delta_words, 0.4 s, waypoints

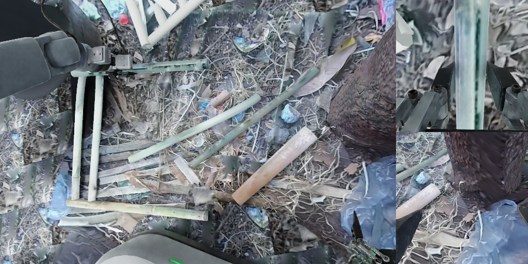R 200 641 -99, -2 60 80, 100 3 1, 101. L -463 801 324, 16 97 18, -4 19 -98, 32. Camera 851, -28 95 11, 96 28 0

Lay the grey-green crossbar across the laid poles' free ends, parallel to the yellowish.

L away 2 ccw 1 close 32
